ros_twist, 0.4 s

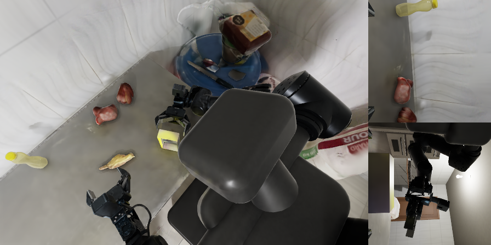R 298 -44 132, -44 87 23, 89 46 -1, 107. L 356 229 171, 96 -14 -26, -15 -99 1, 107. Camera 94 105 833, 25 -30 -92, -76 -65 0

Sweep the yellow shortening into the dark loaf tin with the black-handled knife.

right_twist: {linear: {x: 0.062, y: -0.244, z: 0.022}, angular: {x: -0.41, y: 0.22, z: -0.74}}
right_gripper: {position: 0.101}
left_twist: {linear: {x: 0.000, y: 0.000, z: 0.000}, angular: {x: 0.00, y: 0.00, z: 0.00}}
left_gripper: {position: 0.107}
